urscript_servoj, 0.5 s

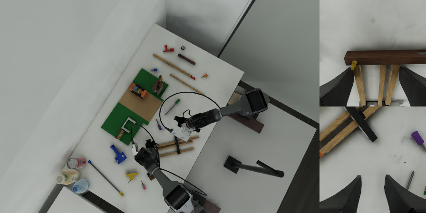R joints 48 99 -60 -5 42 -43, 247 -45 66, 21 11 -97, 97 4 22, 32. L joints -17 113 -70 -16 59 -51, 305 152 22, -17 -17 -97, 68 -73 1, 65. Camera 291 131 1440, 8 -14 -99, -86 -50 0
servoj([0.8446, 1.7221, -1.0545, -0.0826, 0.7334, -0.7466]) # right
rq_move(163) # right
servoj([-0.3031, 1.9637, -1.2284, -0.2853, 1.0370, -0.8930]) # left
rq_move(67) # left

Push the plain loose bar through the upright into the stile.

servoj([0.6566, 1.6374, -0.9669, -0.0635, 0.7211, -0.4944]) # right
rq_move(183) # left
